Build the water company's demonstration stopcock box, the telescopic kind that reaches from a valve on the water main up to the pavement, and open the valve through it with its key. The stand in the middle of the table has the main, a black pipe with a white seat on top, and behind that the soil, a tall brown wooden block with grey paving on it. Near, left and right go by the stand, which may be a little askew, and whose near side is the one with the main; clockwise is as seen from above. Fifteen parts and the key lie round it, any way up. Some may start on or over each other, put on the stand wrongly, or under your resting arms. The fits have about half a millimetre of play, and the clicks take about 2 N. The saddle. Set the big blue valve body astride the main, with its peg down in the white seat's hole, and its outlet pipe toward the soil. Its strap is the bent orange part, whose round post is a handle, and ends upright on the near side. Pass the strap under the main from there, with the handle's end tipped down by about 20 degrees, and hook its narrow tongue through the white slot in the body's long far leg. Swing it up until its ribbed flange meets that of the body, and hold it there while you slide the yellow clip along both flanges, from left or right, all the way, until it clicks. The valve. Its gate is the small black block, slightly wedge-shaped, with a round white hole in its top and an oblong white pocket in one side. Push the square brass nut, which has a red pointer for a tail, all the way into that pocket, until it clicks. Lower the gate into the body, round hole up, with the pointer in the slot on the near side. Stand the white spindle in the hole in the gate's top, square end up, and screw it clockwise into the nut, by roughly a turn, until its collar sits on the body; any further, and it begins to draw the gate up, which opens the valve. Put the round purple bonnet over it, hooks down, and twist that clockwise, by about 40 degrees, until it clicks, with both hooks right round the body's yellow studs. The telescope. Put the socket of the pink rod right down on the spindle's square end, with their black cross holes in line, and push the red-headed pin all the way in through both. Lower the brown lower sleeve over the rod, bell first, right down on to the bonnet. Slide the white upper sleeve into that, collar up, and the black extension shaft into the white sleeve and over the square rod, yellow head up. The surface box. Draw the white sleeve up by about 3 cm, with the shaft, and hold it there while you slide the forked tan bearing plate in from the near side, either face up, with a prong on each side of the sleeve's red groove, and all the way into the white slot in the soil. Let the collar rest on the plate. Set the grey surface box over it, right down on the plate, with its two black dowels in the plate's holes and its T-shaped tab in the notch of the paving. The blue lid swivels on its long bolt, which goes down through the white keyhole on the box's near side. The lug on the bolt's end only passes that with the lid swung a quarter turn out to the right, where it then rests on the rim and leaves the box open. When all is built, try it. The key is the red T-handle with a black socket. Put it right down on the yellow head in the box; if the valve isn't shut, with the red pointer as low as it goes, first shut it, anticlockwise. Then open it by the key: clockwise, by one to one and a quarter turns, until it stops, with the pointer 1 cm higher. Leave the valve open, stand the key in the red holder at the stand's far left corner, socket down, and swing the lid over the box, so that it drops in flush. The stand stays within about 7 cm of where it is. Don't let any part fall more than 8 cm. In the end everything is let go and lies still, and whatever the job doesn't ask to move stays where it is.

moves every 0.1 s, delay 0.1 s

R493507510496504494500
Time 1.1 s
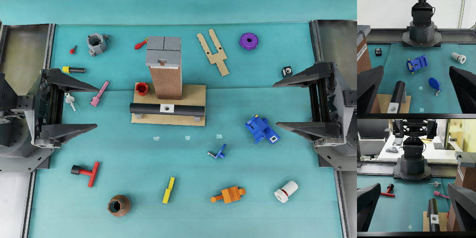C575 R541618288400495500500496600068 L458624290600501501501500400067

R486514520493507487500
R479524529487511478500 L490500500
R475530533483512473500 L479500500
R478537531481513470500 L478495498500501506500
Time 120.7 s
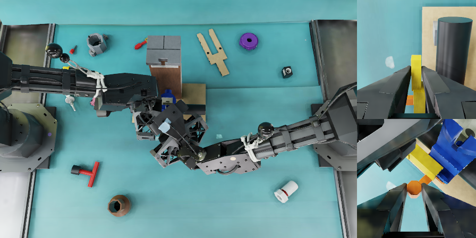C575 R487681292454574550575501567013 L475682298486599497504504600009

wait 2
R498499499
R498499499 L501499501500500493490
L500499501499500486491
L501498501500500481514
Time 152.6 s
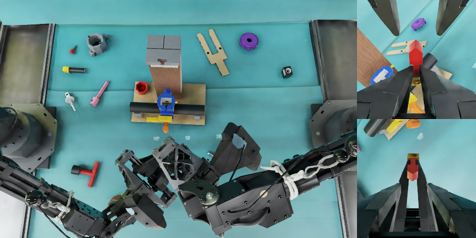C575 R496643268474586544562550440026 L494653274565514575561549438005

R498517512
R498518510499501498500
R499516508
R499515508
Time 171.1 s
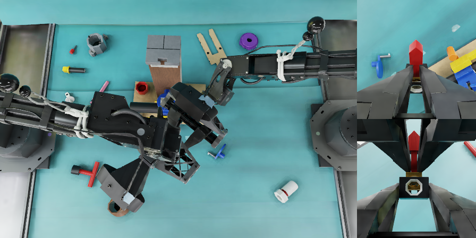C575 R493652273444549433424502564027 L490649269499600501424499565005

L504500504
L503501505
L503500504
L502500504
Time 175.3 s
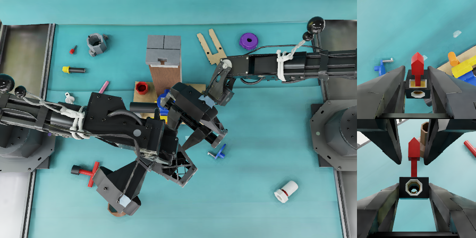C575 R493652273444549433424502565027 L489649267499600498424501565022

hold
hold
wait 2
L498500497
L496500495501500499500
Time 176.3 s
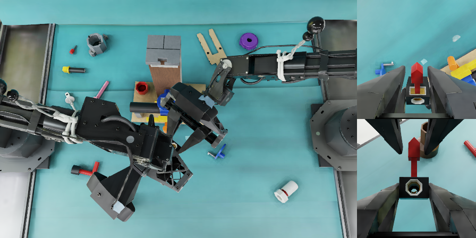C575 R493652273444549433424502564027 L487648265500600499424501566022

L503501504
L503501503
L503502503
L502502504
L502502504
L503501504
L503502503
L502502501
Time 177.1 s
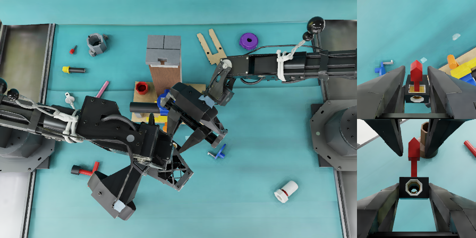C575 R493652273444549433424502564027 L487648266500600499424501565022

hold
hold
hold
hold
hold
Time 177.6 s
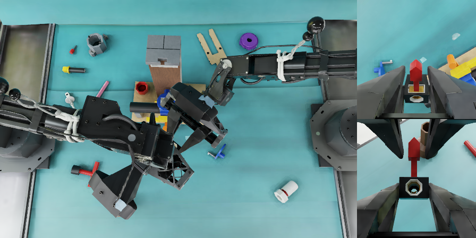C575 R493652273444549433424502564027 L487649266500600499424500565022

hold
hold
L500500499500500499477
L500500500500500500477
L499500500500500500489
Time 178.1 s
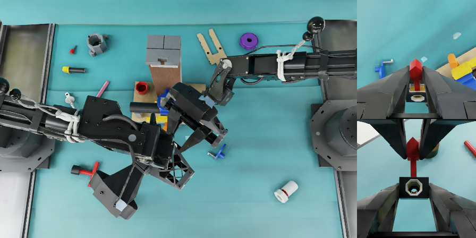C575 R493652273444549433424502564027 L488649266500600499424501565011

L499500499500500500490
L499500499500500500490
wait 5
R500500500500500500514
R500499500500500500513
R500501500500500500510
hold
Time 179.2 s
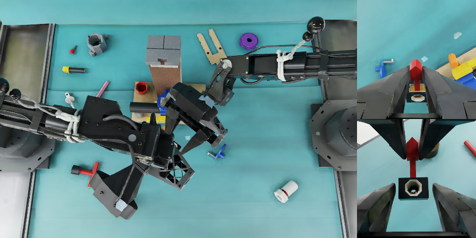C575 R493652273444549433424502564037 L488649266500600499424501565011

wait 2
R508494510
R516487518
R527477524496507504500
R534471525490515508500
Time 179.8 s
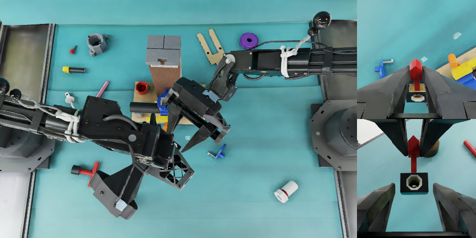C575 R495649276444548433424502565038 L488649266500600499424501565011

R535469516486523513508
R534473510484529515508
R534476507485531514512 L500502512503493499490
R535479506486530513508 L500504525506485498490
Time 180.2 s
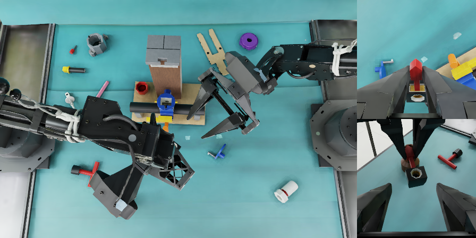C575 R507638282420527447445502584047 L487649266500600500423500564011

R535480505488528512512 L502506542510476496490
R535482505488526510508 L503507556513470495490
R535484506486523507500 L503509562514467495490
R535485506485520506500 L502509562514468495490
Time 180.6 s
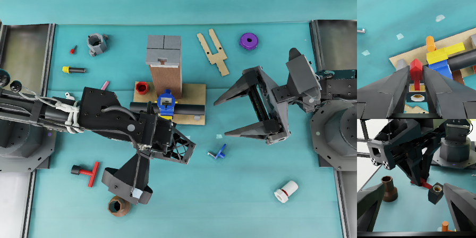C575 R519627285403506475476507597059 L488652280502599513408497538011

R535487506484516504500 L501512548511476496490
R535488506482513502500 L501515534508483497490
R536486505489510498500 L501517518505492498490
R538484503497507493500 L501516508502497500490
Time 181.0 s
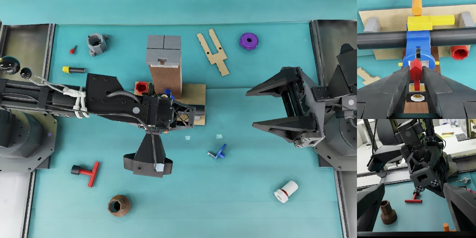C575 R532618287400496495494523597059 L488655294502597525401500511011

R536486502508504487500 L501516504
R533484502517501485500 L502515504
R526486502520500485500 L502512504
R520489502518499487500 L501510504
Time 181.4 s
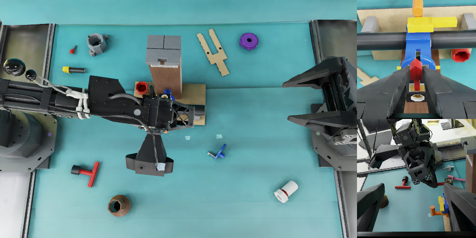C575 R545612288400508501502514599059 L488658295503597526400500510011

R510494501511499491500 L501508504
R501498501505500495500 L501508504
R497500500 L501507503
R496502500 L500505503
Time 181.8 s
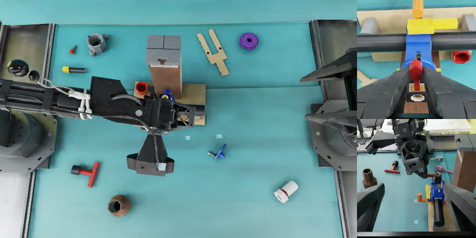C575 R550609288401517501501502600059 L488659295502597526400500510011

R495502500 L500503502
R495501500
R495502500
R497502500
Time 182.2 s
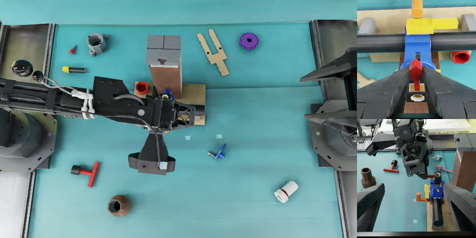C575 R550609288402517501501501600059 L488660296501596526400499509011

R498501500
hold
hold
hold
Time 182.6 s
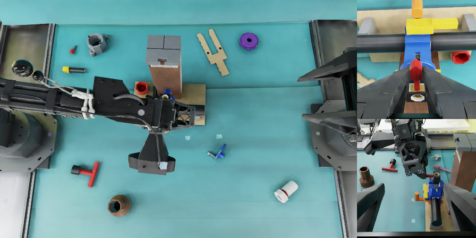C575 R549609289402518502502500600059 L488660296501596526400499509011

hold
L500503501
L500505501
L500508499
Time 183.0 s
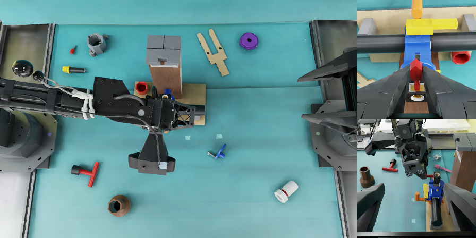C575 R549609288402518502502500600059 L488661296501596526400499509011

L501507499500500499490
L501506498
L501506498
L500508497501501500490
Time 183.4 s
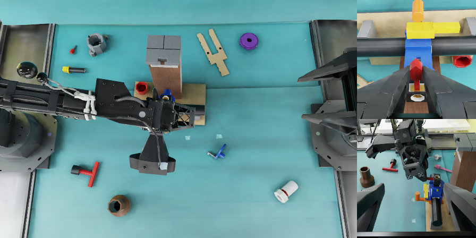C575 R549609288402518501502500600059 L488663296502596527400500509011

L500508498
L500508498
L501508497
L501507497500501499490
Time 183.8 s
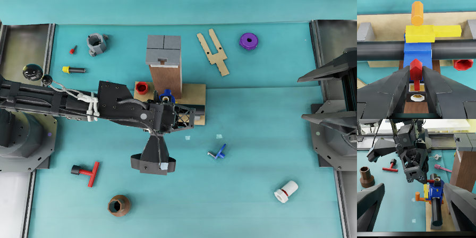C575 R549609288402518501502500600059 L488666296502596527400499509011

L500507498
L500508497
L500507497
L500508497
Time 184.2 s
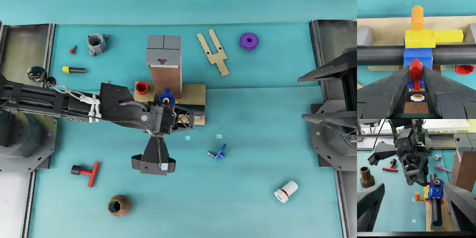C575 R549609288402518501502500600059 L488668296503596528400500509011

L500508497
L500508498
L501506497
L500506497
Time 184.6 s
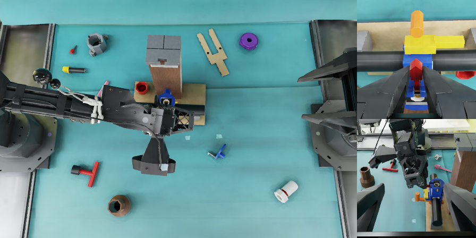C575 R549609288402518501502500600059 L488671296503596528400500509011

L500505498
L501504497
L500502500
L500502501500500500490
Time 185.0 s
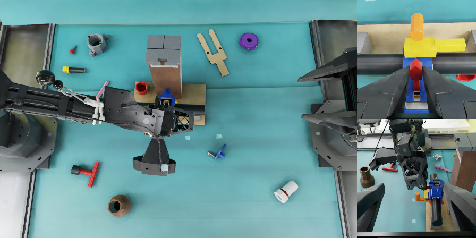C575 R549609288402518501502500600059 L488672296503596528400500509011

L500500500
L500500500
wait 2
L501500500500500499518
L501499500500500499518
L500500500500500500513
hold
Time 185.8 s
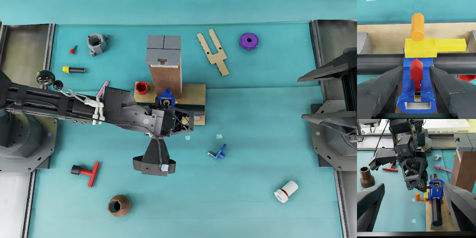C575 R549609288402518501502500600059 L488672296503596528400500509027

hold
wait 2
L500492498
L500484496
L496470490499498499500
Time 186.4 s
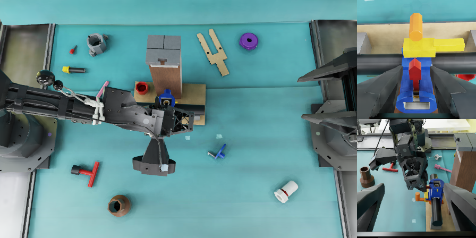C575 R549609288402518501502500600059 L487672296502596528400499508027

L496457484498495497500
L480468484495482495500
L466485485492470493500
L456501491492463495500
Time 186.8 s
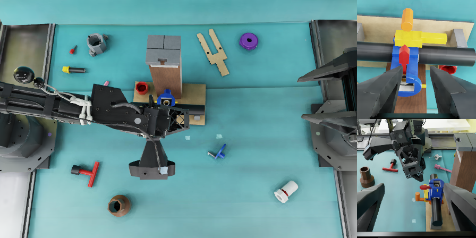C575 R549609288402518501502500600059 L483664293499597525400501492027

L455507496492461496500
L456508502493460497500
L458508505493459497500
L459509506494460499500
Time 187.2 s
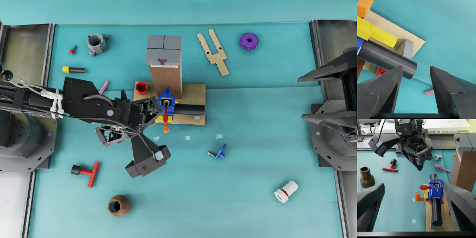C575 R549609288402518501502500600059 L467667292493599515417502445027

L461510507494460499500
L462510509495460499500
L464509510495459500500
L465509512496459500500
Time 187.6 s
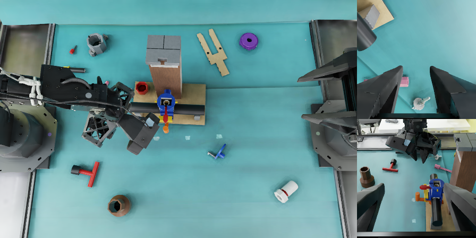C575 R549609288402518501502500600059 L453670295488599504455499411027

L466509512496459501500
L468509513497459501500
L469510514497459501500
L472509515497459501500
